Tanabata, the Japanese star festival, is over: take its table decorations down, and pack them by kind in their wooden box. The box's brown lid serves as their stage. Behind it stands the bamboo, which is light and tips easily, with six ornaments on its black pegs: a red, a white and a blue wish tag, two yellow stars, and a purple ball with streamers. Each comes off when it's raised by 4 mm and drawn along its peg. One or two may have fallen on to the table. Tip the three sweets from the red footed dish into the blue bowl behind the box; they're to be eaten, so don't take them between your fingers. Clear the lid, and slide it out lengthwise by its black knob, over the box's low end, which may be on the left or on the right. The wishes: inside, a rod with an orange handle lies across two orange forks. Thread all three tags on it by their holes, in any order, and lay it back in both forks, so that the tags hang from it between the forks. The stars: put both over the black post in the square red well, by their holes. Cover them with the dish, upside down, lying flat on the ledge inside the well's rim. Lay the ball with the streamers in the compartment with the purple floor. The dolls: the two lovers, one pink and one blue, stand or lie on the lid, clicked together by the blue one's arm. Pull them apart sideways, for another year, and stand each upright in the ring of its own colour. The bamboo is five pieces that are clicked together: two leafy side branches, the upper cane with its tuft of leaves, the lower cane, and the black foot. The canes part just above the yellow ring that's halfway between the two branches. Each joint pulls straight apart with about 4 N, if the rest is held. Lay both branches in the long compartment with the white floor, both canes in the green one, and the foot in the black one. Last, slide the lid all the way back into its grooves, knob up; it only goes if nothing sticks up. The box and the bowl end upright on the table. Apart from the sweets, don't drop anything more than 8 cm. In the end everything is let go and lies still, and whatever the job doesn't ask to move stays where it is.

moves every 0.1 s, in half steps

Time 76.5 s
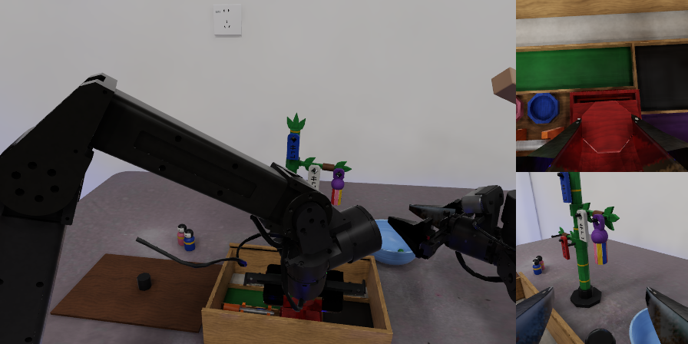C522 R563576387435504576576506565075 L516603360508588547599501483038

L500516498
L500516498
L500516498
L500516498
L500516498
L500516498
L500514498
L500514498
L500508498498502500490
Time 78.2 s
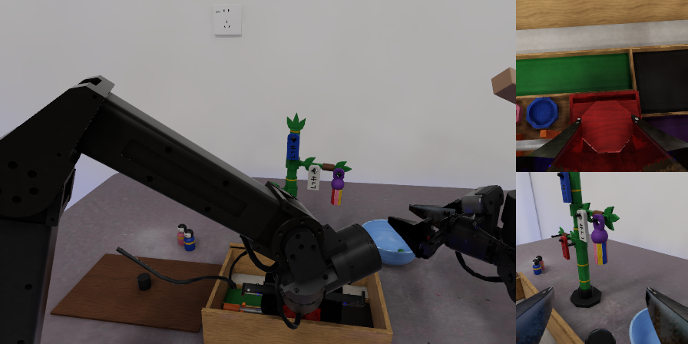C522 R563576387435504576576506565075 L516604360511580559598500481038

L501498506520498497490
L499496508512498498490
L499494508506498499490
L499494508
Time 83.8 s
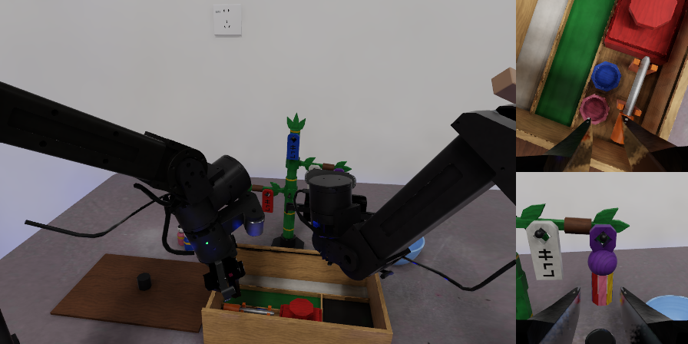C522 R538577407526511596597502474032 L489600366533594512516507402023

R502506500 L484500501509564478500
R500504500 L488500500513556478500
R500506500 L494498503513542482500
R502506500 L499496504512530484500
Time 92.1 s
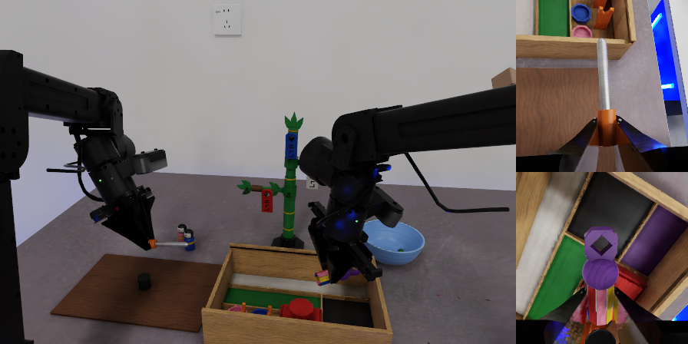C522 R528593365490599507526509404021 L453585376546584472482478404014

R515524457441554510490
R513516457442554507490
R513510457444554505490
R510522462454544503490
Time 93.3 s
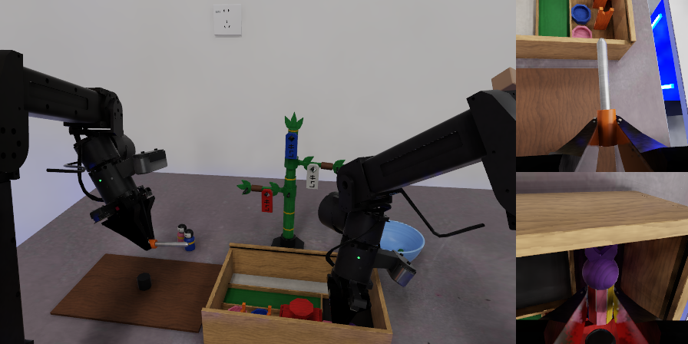C522 R530612356476593472484468407020 L453585376546584471482478404014

R506512489493502495490
R506504489493502497514
R506504487493502497507
R506504487493500495500
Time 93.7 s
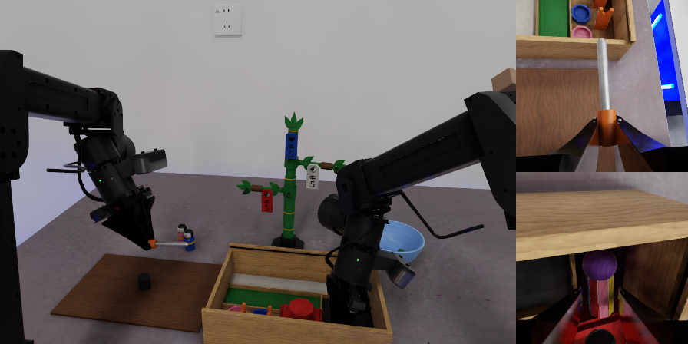C522 R530613356476593472484468407028 L453585376546584471482478404014

R508504487493500495500
R506504489495500497500
R505502493
R503502495
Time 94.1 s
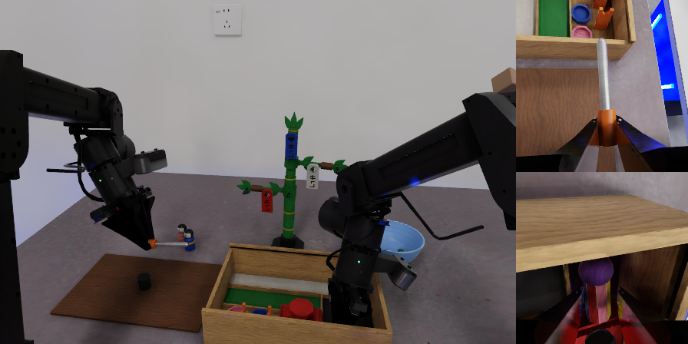C522 R531613355477593470483466408027 L453585376546584471482478404014

hold
hold
hold
hold
R505482505
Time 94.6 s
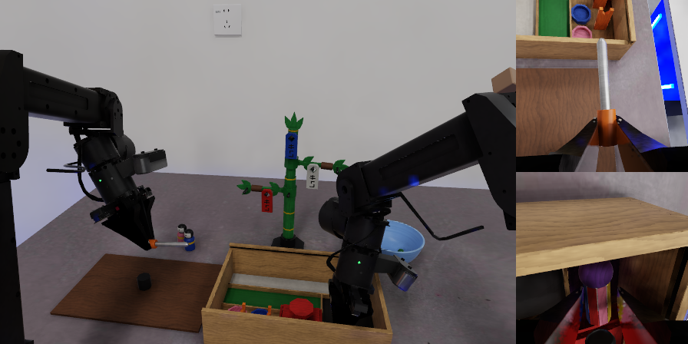C522 R531613354478593470483466408027 L453585376546584471482478404014

R508464511
R508448511
R505440505
R504446499
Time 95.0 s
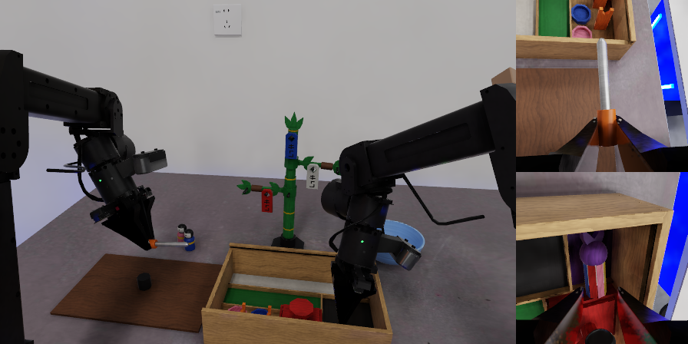C522 R532604356477593470482466408027 L453585376546584471482478404014

R504458499
R502478500
R502490502
R500496502
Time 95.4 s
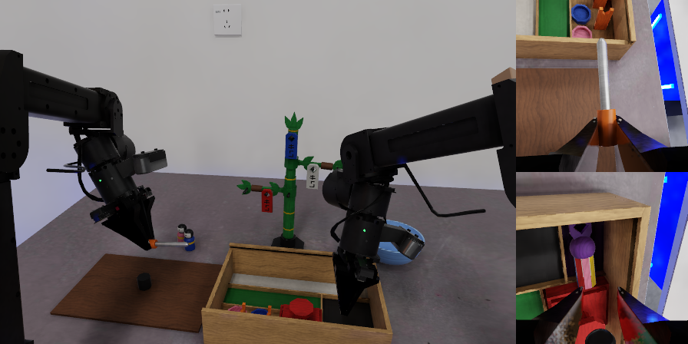C522 R532600355478592469482465408027 L453585376546584471482478404014

R501496504
R501496504
R501496504
hold
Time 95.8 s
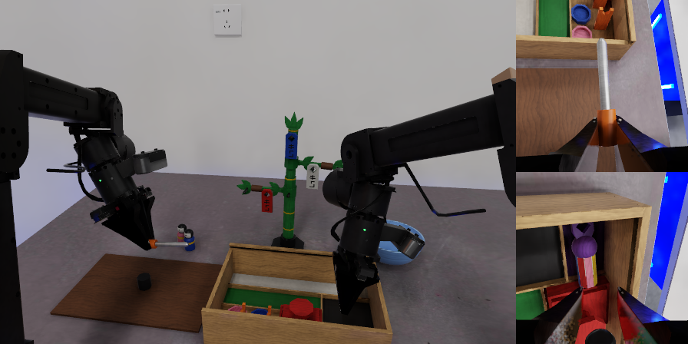C522 R532600356478593470483465408027 L453585376546584471482478404014

hold
hold
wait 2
R498518498
R493538495
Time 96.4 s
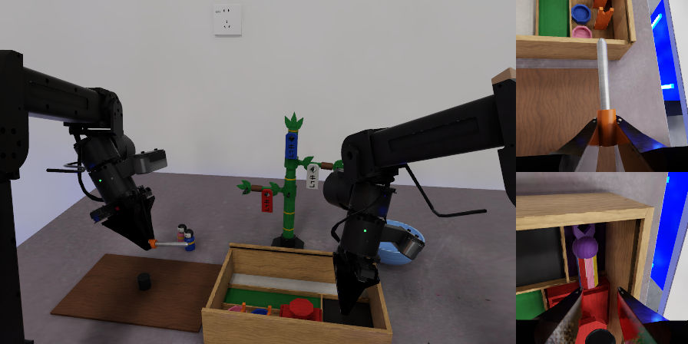C522 R532601356477593470483466408027 L453585376546584471482478404014

R491550495
R489552498
R492546499
R492540499
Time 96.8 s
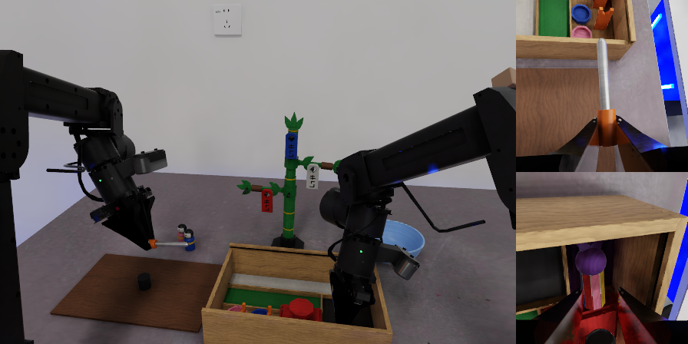C522 R531609355478593470484466407027 L453585376546584471482478404014

R494536499
R496534499
R496522501498502498484
R496512501498502500484
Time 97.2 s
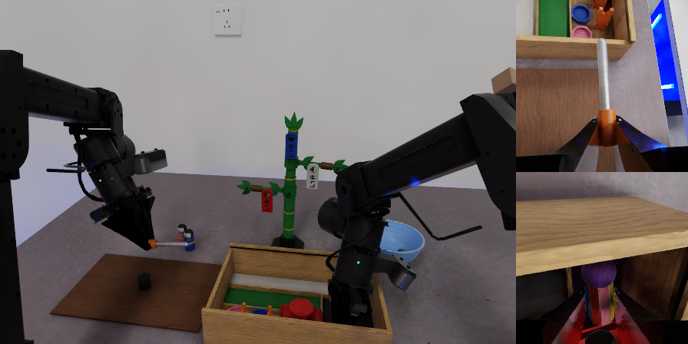C522 R531614355478593470483466407022 L453585376546584471482478404014

R498508498498502500490
R498506498500502500490
R498506498498502500490
R500506498
R502502498
R506504497
R509504494
R509504494
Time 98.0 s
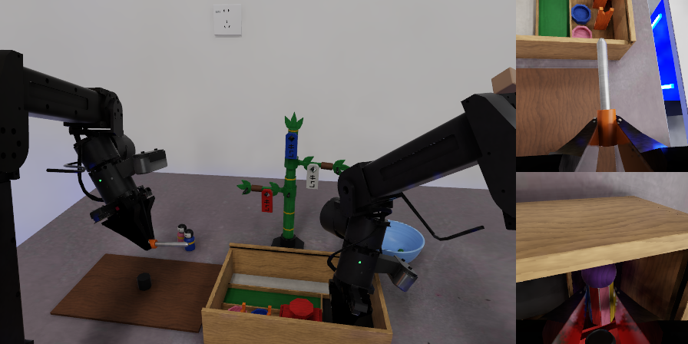C522 R531614355476592470483466408022 L453585376546584471482478404014

R509504494
R509504494499498496514
R509504494499498496505
R506502497
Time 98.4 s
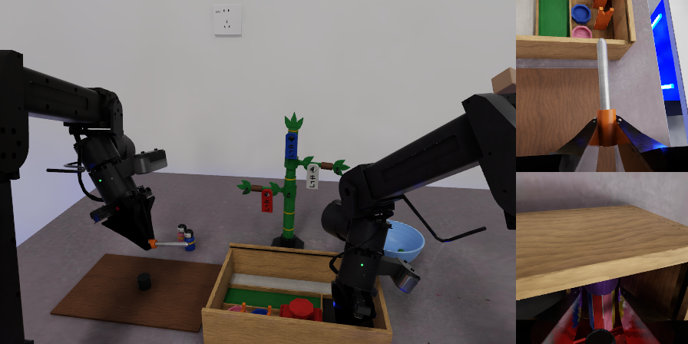C522 R532614354478593470482466408028 L453585376546584471482478404014

hold
hold
hold
hold
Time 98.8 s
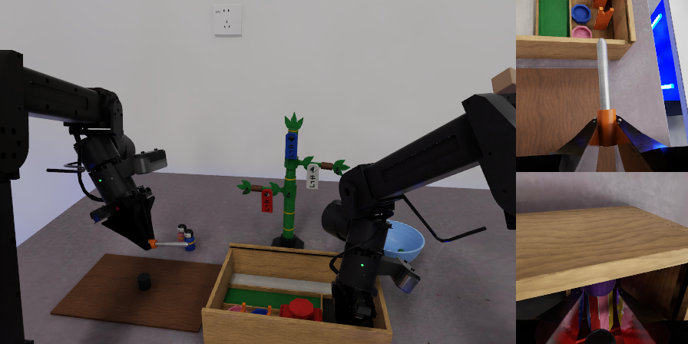C522 R532614354478593470483466408027 L453585376546584471482478404014

R501480506
R506462511
R507444507
R504434501
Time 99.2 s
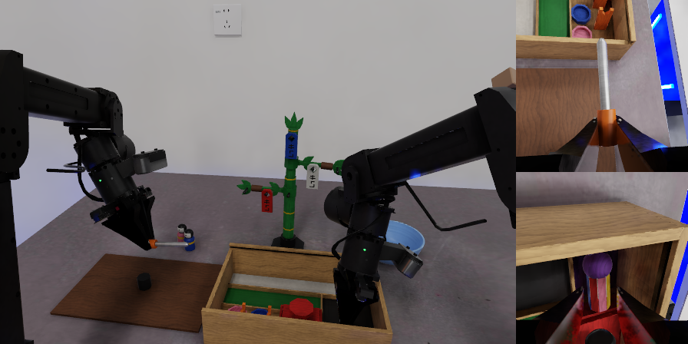C522 R533607356477593470483466408027 L453585376546584471482478404014

R502442498
R501454496
R501476496
R502490498
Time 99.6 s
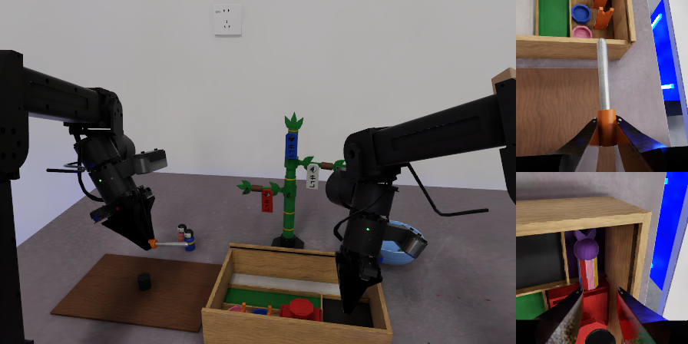C522 R533600356478593469483465408027 L453585376546584471482478404014

hold
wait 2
R496516499
R491534495
R485548496
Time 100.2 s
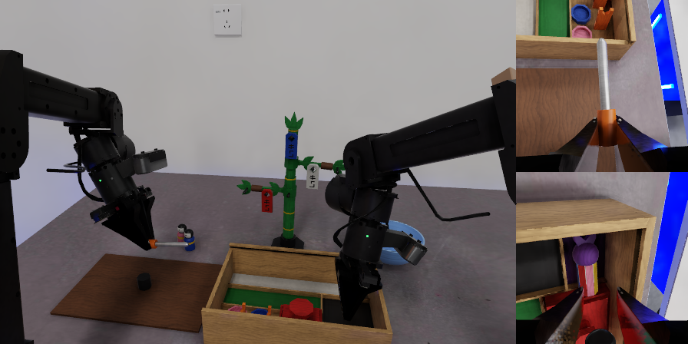C522 R533603355478593469483465408027 L453585376546584471482478404014

R484552499
R488546502
R490538502
R492534501
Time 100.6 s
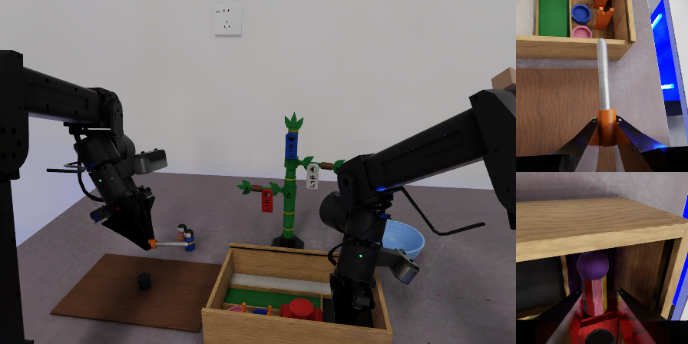C522 R531611355478593470483466407027 L453585376546584471482478404014

R494532501
R496524499498502500485
R496510501500502500485
R498504500500502500491
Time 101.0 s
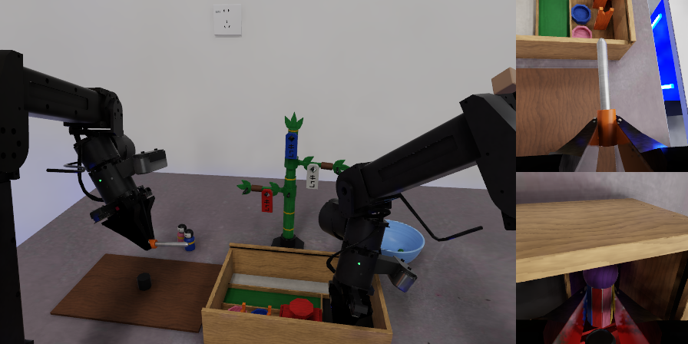C522 R531614354478593470483465408021 L453585376546584471482478404014

R498506500500502500491
R496504501500502500491
R500502500
R504498499
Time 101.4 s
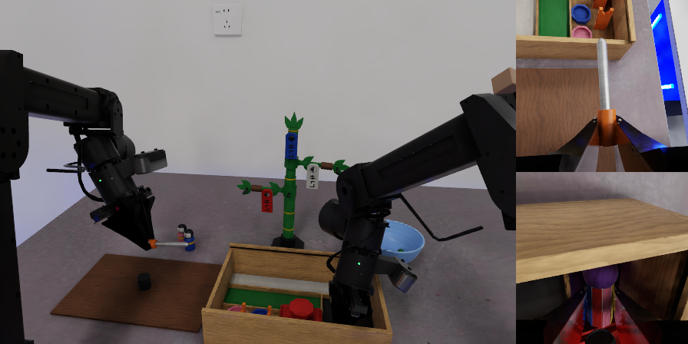C522 R531614354477593470482465408021 L453585376546584471482478404014

R512500498
R518502497
R516502497
R510502498
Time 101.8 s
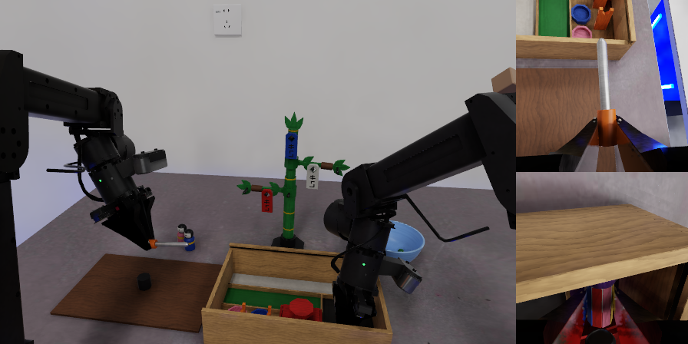C522 R532614354476592470482465408021 L453585376546584471482478404014

R508502499
R508502499
R508502499
R508502499
R508502499
R508502499
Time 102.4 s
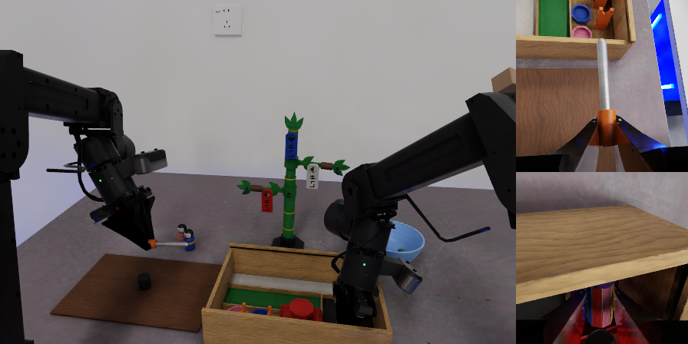C522 R532614354476592470483465408021 L453585376546584471482478404014

R508502501
R506502501
R504502499
hold
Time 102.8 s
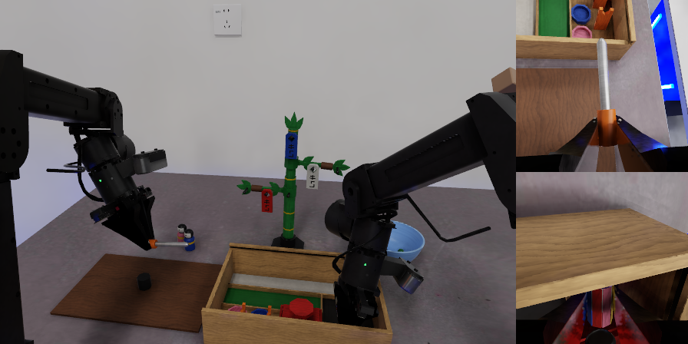C522 R533614354477592470482465408021 L453585376546584471482478404014

hold
R502500502500498498514
R502500502502498498505
R496498501
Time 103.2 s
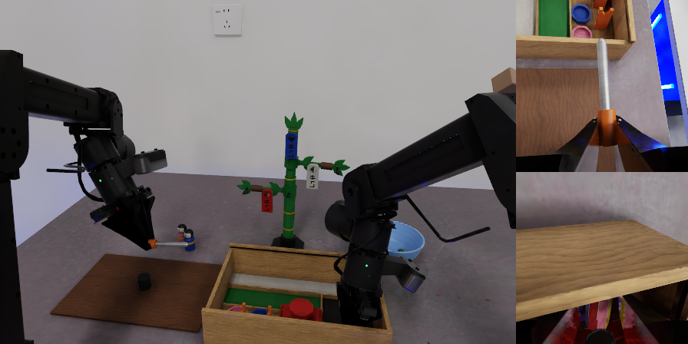C522 R535615354481593470482467407028 L453585376546584471482478404014

R486496498499502508500
R486494500499502508500
R490496500
R494496501
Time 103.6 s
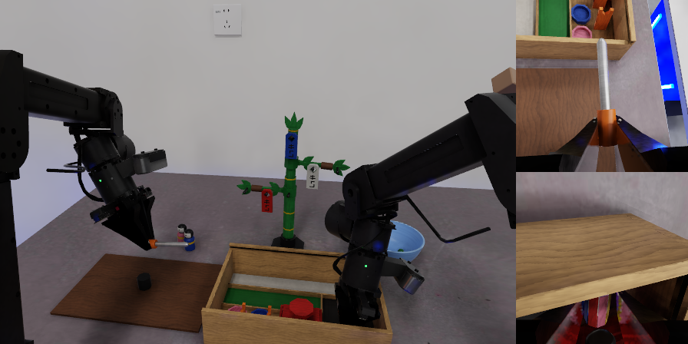C522 R534614354478593469483465408026 L453585376546584471482478404014

R501474506
R506454511
R508430515508492499500
R509422517514482498500
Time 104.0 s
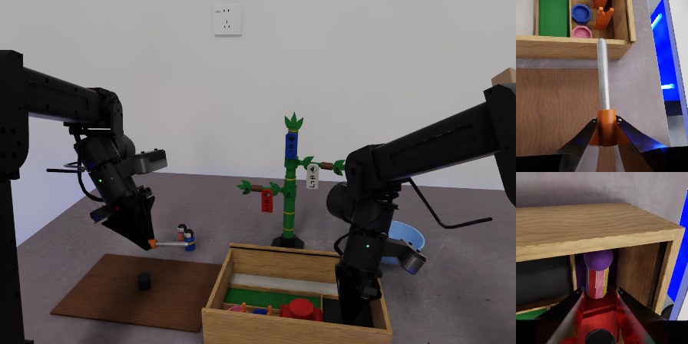C522 R534607356477593472484468407026 L453585376546584471482478404014

R505454532529464493509
R503494544543450491509
R501512557551442488506
R499506569554442485500
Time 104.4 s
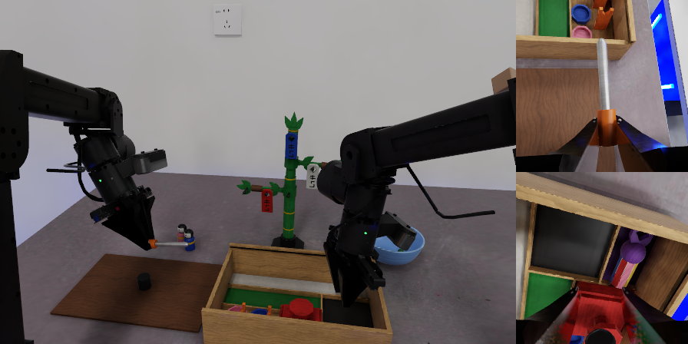C522 R533602365488599493514495401035 L453585376546584471482478404014

R496496574556442483500
R492490574556442481500
R490478577557444475500
R488470577558448472500
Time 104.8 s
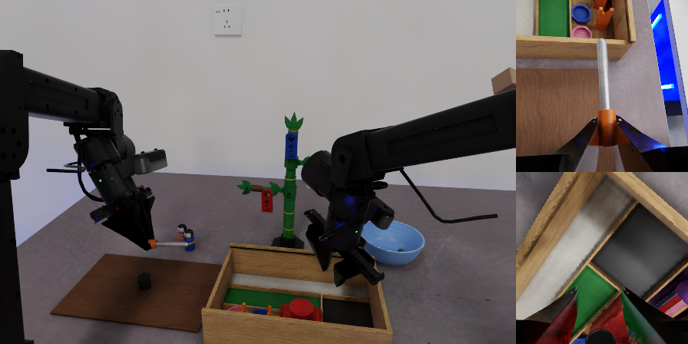C522 R531600377497597523549522416035 L453585376546584471482478404014

R486458577560450468500
R486448575559452466500
R483436572561456462500
R483426568560460460500
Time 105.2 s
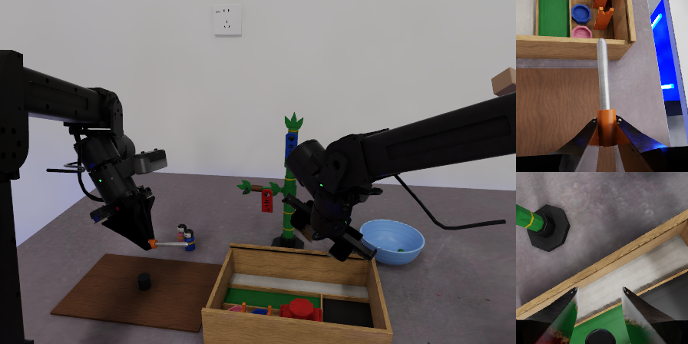C522 R527591388504583556577533445035 L453585376546584471482478404014

R484414561561466454500
R487402555561472452500
R491410560560480448500
R497422569558486448500
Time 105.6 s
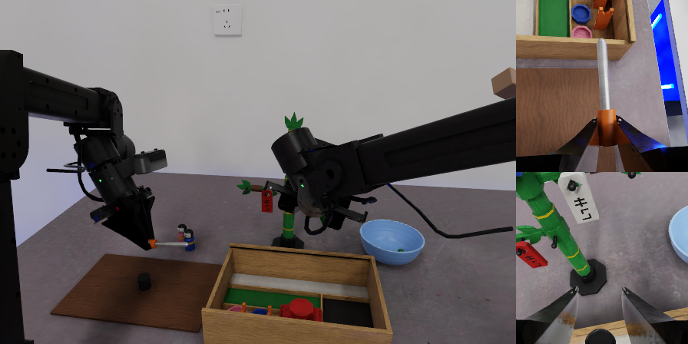C522 R525576398512555583593522472035 L453585376546584471482478404014

R506448572549494452500
R509468569542500457500
R513480555531504467500
R515484540524506474500
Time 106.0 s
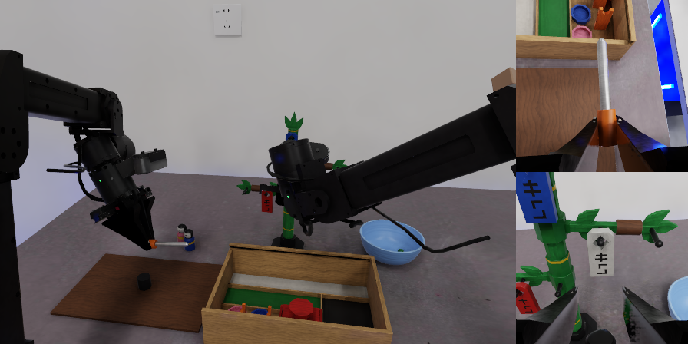C522 R526572408522531592597503476035 L453585376546584471482478404014

R509486521514504488500
R506492509507502495500
R501496506
R501496506
